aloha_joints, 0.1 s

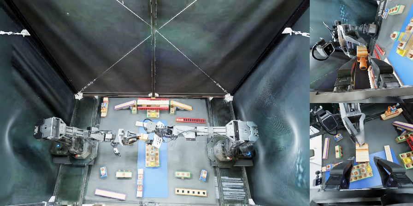R joints -6 0 18 4 23 8, 39 36 210, 4 74 -67, 97 -20 -16, 53. L joints 11 -9 66 14 -58 74, 40 77 217, -1 -100 0, -17 0 -99, 31. Camera -248 -11 1233, 45 0 -89, 1 -100 1
[0.196, -0.157, 1.153, 0.240, -1.014, 1.287, 0.46, -0.108, 0.008, 0.314, 0.074, 0.401, 0.133, 0.79]

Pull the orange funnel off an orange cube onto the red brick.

[0.196, -0.157, 1.153, 0.240, -1.014, 1.287, 0.00, -0.099, 0.005, 0.302, 0.068, 0.402, 0.143, 0.79]
